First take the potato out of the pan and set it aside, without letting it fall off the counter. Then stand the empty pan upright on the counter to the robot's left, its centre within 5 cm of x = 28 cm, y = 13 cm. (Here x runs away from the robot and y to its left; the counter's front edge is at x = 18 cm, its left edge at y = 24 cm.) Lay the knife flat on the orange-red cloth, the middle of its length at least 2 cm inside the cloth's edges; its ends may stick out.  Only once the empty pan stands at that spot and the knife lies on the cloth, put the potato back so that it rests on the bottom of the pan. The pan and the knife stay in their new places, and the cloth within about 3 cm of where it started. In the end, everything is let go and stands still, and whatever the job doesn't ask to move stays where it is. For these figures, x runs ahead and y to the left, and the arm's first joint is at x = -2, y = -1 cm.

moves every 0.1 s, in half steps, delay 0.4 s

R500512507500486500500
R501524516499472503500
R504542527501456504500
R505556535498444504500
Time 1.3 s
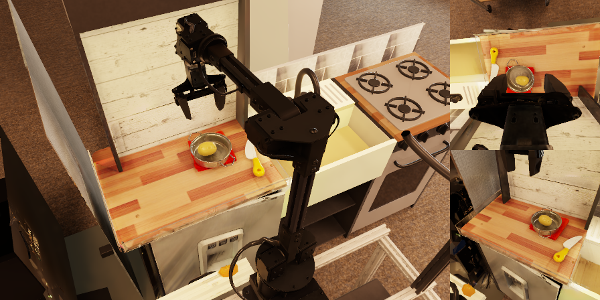C548 R492628391511599494408508463056

R507562539498440504500
R508566540498440504500
R509566538496440505495
R507566539497438507495
R508566536496438505495
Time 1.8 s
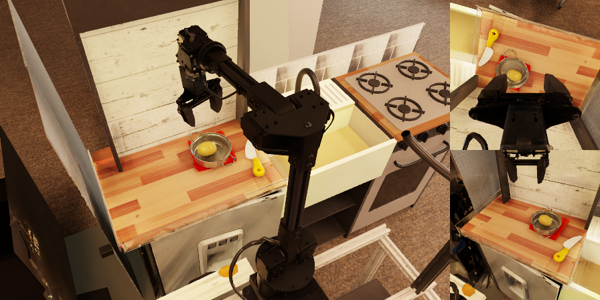C548 R490638396508600498434504425056

R508564533498438504500
R508562529498450504500
R507560524498460504500
R508562519497480502500
R507564514
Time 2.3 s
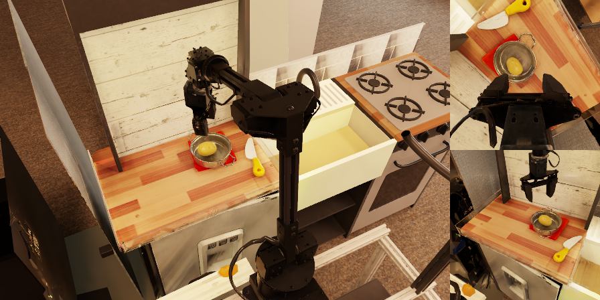C548 R489655405502600501494501400050

R506544505
R503520501
R502502503
R502498503
R502500503
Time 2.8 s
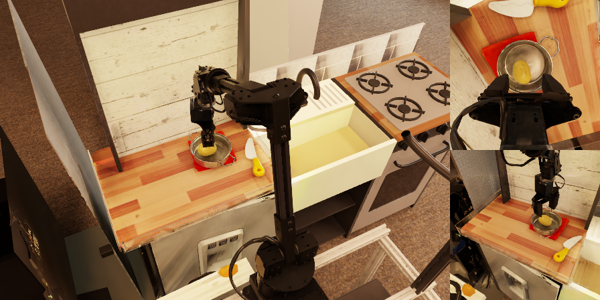C548 R490667407501600499507499400050

R502500503
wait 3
R502518503502502499500
R502536503
R502542499
R503542498
R502534496
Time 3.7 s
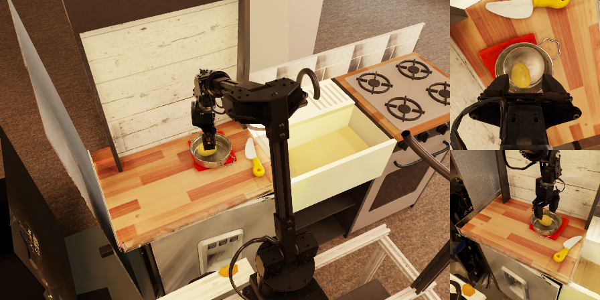C548 R490668408500600501507501400050

R502530496
R502518496499502498460
R502508496499502498460
R502502499499500498464
R502502499499500498470
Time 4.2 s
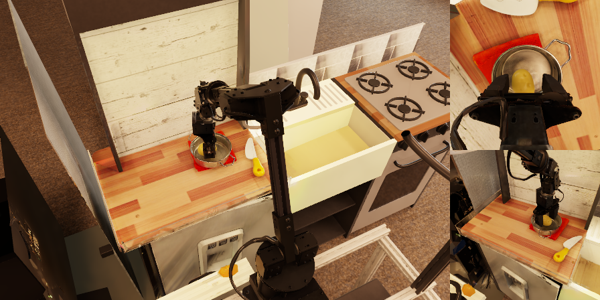C548 R490677409500600501506501400050

R502502499499502498471
R502502499500500500471
R500476500
R500454500
R499440503
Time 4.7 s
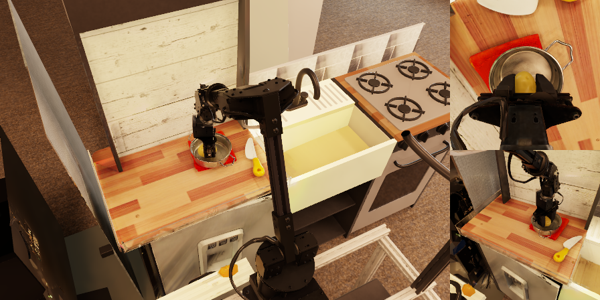C548 R490677408501600500506500400030

R497426507
R497446509
R498474508
R498490504
R498492504
R498490504
R499492503
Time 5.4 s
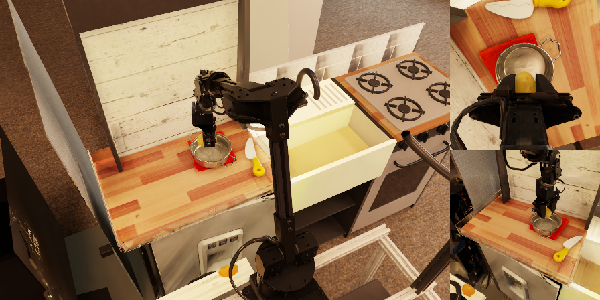C548 R490668408501600499506499400030

R499492503
R499494503
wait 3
R499498481500514500490
R498496462500528500490
R498496431500540500490
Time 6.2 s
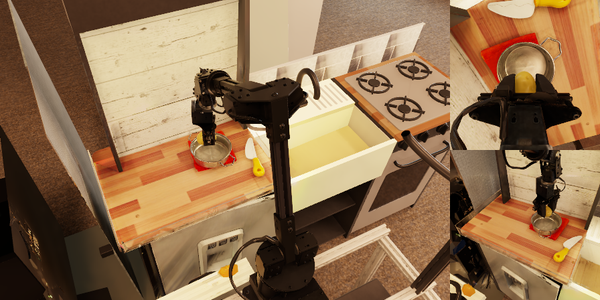C548 R490667408500600500506500400030

R497496412500550500490
R490496405500554500490
R489496408502554499490
R491520428500534500490
R494538449501516502490
R497556471500508500490
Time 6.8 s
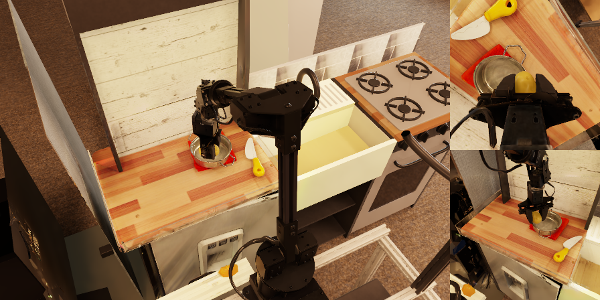C548 R492666393502600498462499407030

R499562484
R498556490
R503550486495500496490
R502532489496500498520
R502520492496498498520
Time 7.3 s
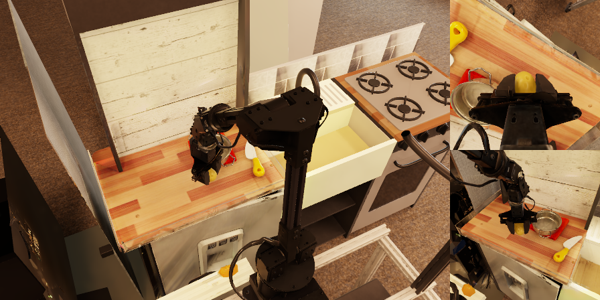C548 R491673385500600502445502416030

R500512493496498498516
R500510493
R500508493
R501508494
R500508493
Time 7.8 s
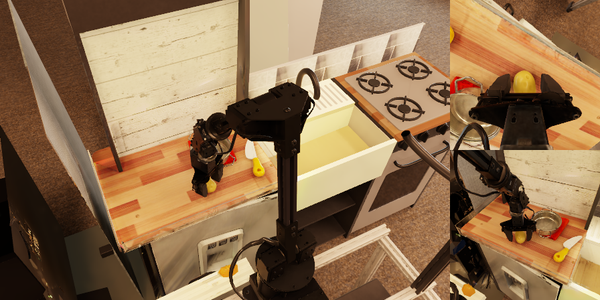C548 R492679384501600500445501417048

R499506496
R499504496
hold
hold
hold
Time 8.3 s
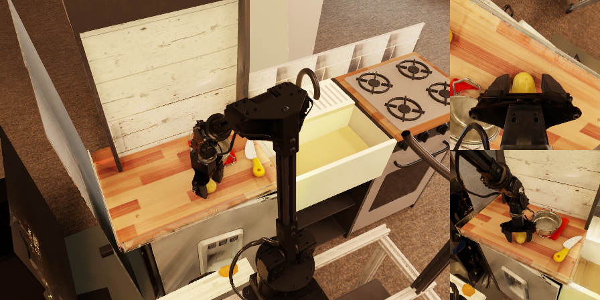C548 R492679383502600499445500416048

hold
R500472500
R500444500
R507416527501510504500
R512400552501520509500
R529434592497536514492
R550474618493550517492
R561498623489558515488
